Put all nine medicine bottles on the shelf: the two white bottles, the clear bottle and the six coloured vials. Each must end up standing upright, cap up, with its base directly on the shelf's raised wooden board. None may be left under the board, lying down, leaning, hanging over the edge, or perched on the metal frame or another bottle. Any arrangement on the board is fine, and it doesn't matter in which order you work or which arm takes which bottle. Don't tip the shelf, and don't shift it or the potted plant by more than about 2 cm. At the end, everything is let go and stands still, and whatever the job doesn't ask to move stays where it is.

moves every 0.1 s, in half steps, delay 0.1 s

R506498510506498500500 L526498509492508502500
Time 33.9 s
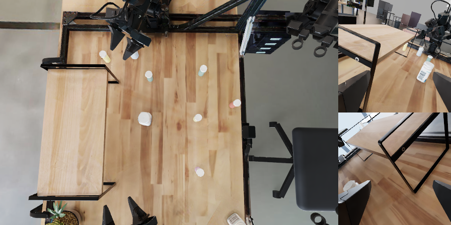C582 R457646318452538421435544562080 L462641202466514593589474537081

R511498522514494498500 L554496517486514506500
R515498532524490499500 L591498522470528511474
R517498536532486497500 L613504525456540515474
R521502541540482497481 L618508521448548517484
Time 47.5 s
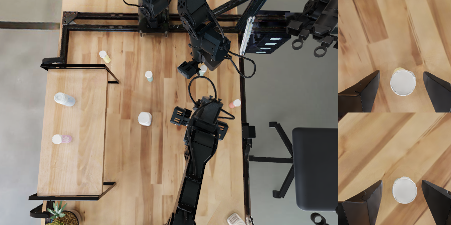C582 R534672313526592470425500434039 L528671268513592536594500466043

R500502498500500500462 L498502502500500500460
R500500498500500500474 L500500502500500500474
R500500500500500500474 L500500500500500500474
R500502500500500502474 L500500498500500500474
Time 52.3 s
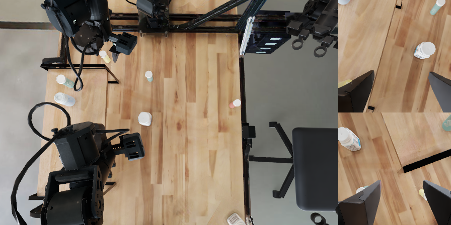C582 R459635310488592462404500529053 L466630250493592539598500519070

R611586525500466500500 L583582550500524500500
R594590516500474500500 L561584544500518500500
R578588510500480500500 L543580535498514500500
R546570499500488500500 L521560525500510500500
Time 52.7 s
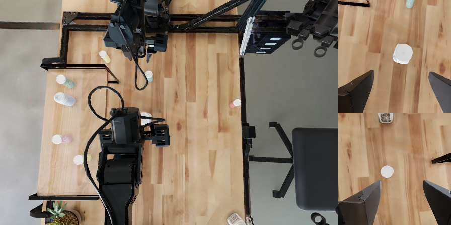C582 R479652314496592460400500509053 L478647258498592539600500506070

R524552493500492500500 L510544518500506500500
R508524492 L502522510
R502508498 L500508502
hold
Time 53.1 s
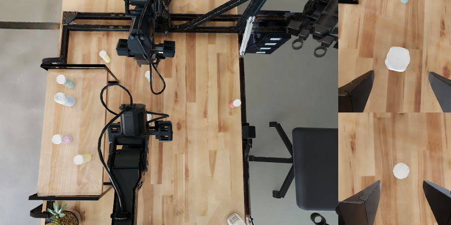C582 R482658313497592460400500506053 L479652260499592539600500503070

hold
hold
hold
R500520490 L498516512
R500538482 L497530524
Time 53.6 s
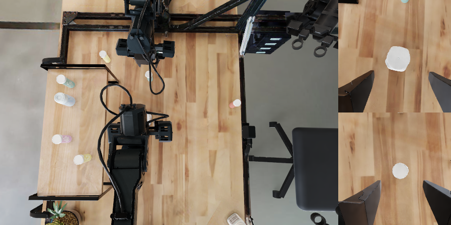C582 R481660312497592460400500506053 L479653261499592539600500503070

R499552476 L495544528
R499556474 L497548526
R498544480 L500540520
R498532486 L500528514
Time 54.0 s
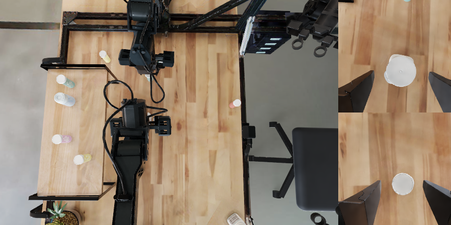C582 R481670308497592460400500506053 L479662266499592539600500503070

R500516494500500500460 L498512508500500500460
R500508498500500500460 L500504504500500500460
R500502500500500500460 L500500502500500500460
R500502500500500500474 L500500500500500500462
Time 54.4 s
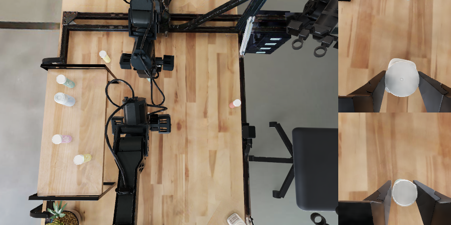C582 R481672307497592460400500506027 L479663267499592539600500503039

R500502500500500500474 L500502500500500500462
R500502502500500500474 L500502500500500500462
hold
hold
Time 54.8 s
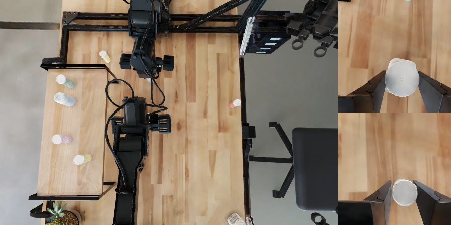C582 R481672307497591459400500506027 L479663267499592539600500503039

R496474498500502500490 L498474496500498500490
R492448494500506500490 L498448496500496500490
R476406483500516500490 L486406488500488500490
R465380473500522500490 L477376479502484500490
R443368465500530500490 L455366467502478500490
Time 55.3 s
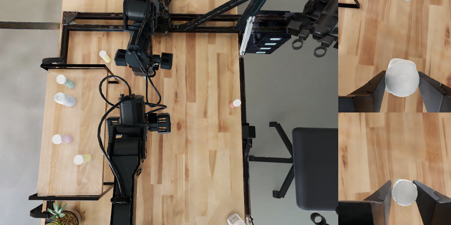C582 R477655304494592460401500515027 L477648265497592538600500509039

R429372462500532500490 L437368460502476500490
R407388462500534500490 L411388454500474500490
R393402459500534500490 L397404449500474500490
R379436463500532500490 L383440449500476500490
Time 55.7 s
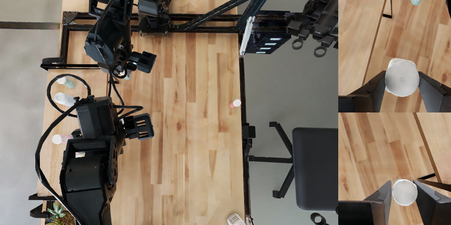C582 R459633296485592463408500538027 L460624257490592538596500527039

R375462465500526500490 L379466451500480500490
R399500475500518500490 L403502466500486500490
R424520484500512500490 L429520476500490500490
R460528491500508500490 L464530489
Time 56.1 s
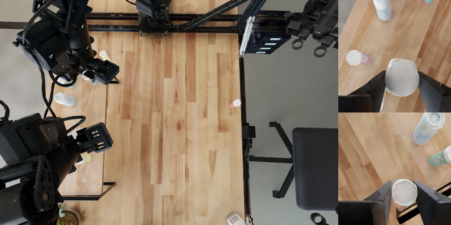C582 R439631291480592466414500551027 L440623249485592536593500538039

R480528496 L482524494
R496516498 L494514498
R498506500
hold
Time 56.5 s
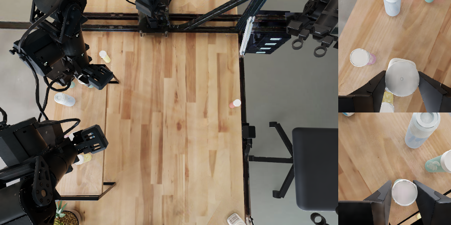C582 R436634290479592467415500552027 L438626248485592536592500538039

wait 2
R500504500500500500521 L500504500500498500522
R500508500500500500521 L502508500500498500522
R504484502500496500518 L508484488500506500520
R506460506500492500500 L515458474500516500500
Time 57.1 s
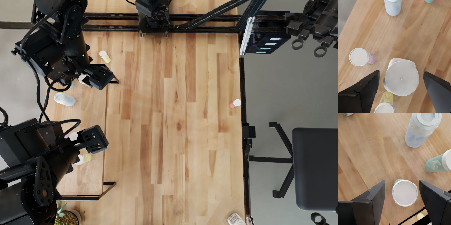C582 R436634290479592467415499552046 L438626248485592536592500538060

R520438512498486500508 L543440445502534500511
R534432517498482500508 L568438420500546500511
R558444519500476500506 L594456408500560500506
R576458518500474500500 L610474407500568500500
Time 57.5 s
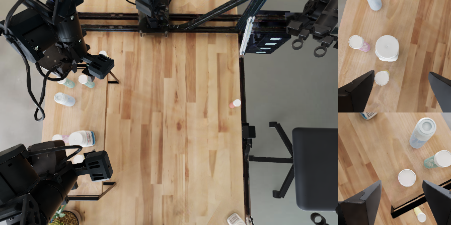C582 R443622293484592464409500541053 L450614233497592539600499509070

R602482515500466500500 L618496417500574500500
R620498511500460502500 L618506427500576500500
R628516503500454500500 L616518437500576500500
R628524501500450500500 L611522441500574500500
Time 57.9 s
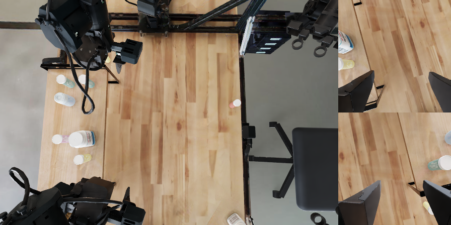C582 R466620295494592461401500515054 L474614218518592536590498457070

R628530495500448500500 L609528447500574500500
R628534493500446500500 L609532451498576500500
R626538489500444500500 L607534455500576500500
R626538489500444500500 L605534455500576500500
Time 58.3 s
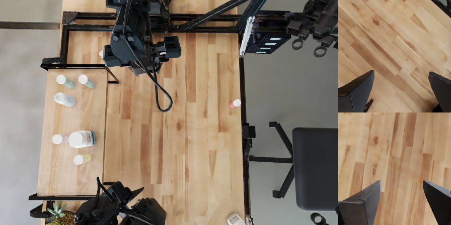C582 R491627294509592461403500477054 L496620208534591521557498418070

R626540487500444500500 L605536455500576500500
R624542485500444500500 L605536457500574500500
R622546483500444500500 L607540457500574500500
R622546483500446500500 L609542457500576500500
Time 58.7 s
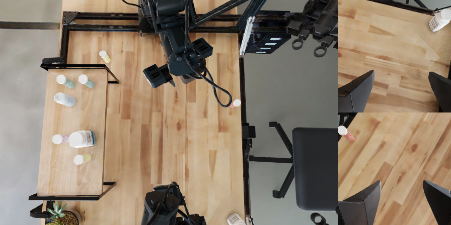C582 R517636290523592468419500442054 L517627199541591501508497400070

R625546481500450500500 L613546453500576500500
R623546481500452500500 L617548449500576500500
R621552481500456500500 L621552443498572500500
R617554481500460500500 L622556439500570500500
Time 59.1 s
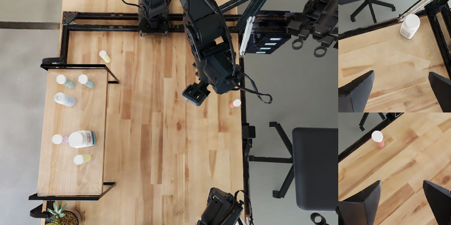C582 R541646287533592478443501418054 L540637189536591479456497410070

R600554482500468500500 L608562439500560500500
R586552484500474500500 L593566442500548500500
R556542489500484500500 L559556459500530500500
R534534493500490500500 L533546471500520500500
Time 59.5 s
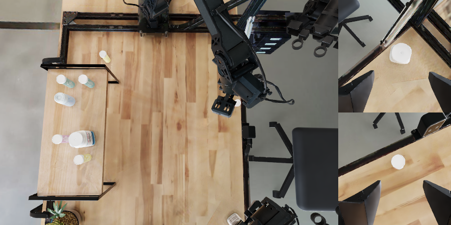C582 R558656284536592485459501409054 L559649177527591468428497431070

R514518496 L510526488500508500500
R506506498 L504510498
hold
hold
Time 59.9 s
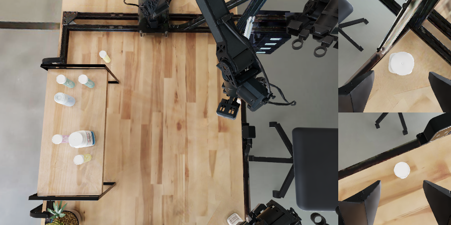C582 R560659283536592485460501408054 L560652176526591467426498433070

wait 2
R510518494 L500516492
R518536488 L502534488
R524552487 L506544484
R524556487 L510546484
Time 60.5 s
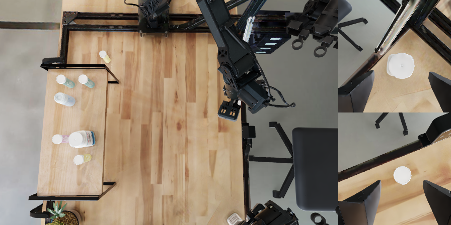C582 R563665282537592485461501408054 L560657174526591467426497433070

R518548490 L508538486
R512532494 L506526492
R504516498500500500460 L504514496500500500460
R502508500500500500460 L502506498500500500460
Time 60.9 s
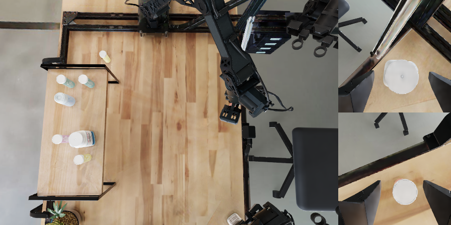C582 R566672280537592485461501408042 L562663172526591467426497433058

R500504500500500500460 L500502500500500500460
R500502500500500500474 L500500500500500500460
R498502498500502500474 L500500500500500500460
R500502500500500500474 L500500500500500500460
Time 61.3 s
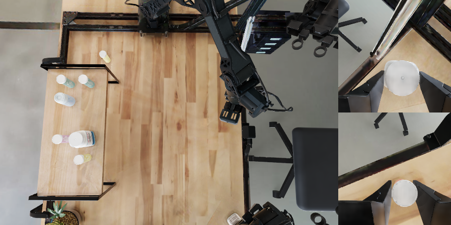C582 R566672280537592485461501408026 L562663172526591467426497433043

R492484500500502500490 L490476504500492502490
R482466498500506502490 L482454506500484500490
R452452491500514500490 L449430521500466500490
R428444486500518500490 L417420534500452500490
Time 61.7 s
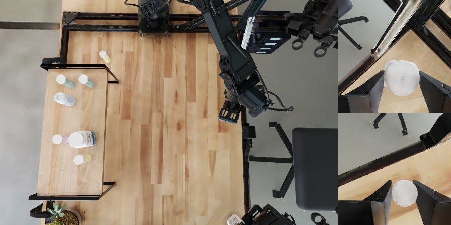C582 R562666280536592484457500410026 L558655174530591471433498425043

R402448484500524500490 L395422545500436500490
R392450483500528500490 L387430549500430500490
R386456481500532500490 L393438549500426500490
R386456481500536500490 L399444550500426500490
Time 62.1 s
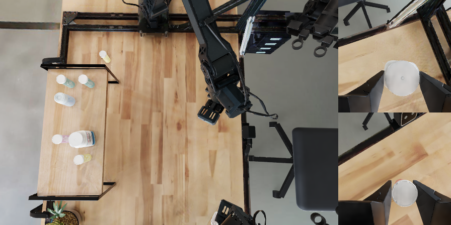C582 R541656276532592477441500419026 L536640184540591488475498403043

R384460483500538500490 L403450548500426500490
R382462483500538500490 L405452548500426500490
R382464483502540500490 L407454544500426500490
R382462483502542500490 L407454544500426500490
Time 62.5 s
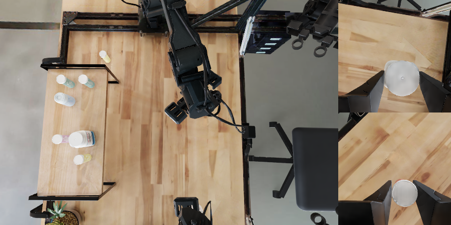C582 R518648273525592469422501438026 L517630193540591509527498404043

R382460483500542500490 L407458544500426500490
R382460483498542500490 L407460544500426500490
R384460483500544500490 L407462542500426500490
R384458481500542500490 L405462542500426500490
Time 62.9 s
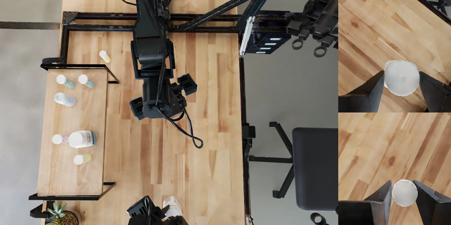C582 R494639269515592463407500464026 L499622202530591528571498430043

R382458483500542500490 L401466542500426500490
R382462483500540500490 L397468539500426500490
R382464483500538502490 L391472537500424500490
R382466483500536500490 L387474537500424502490
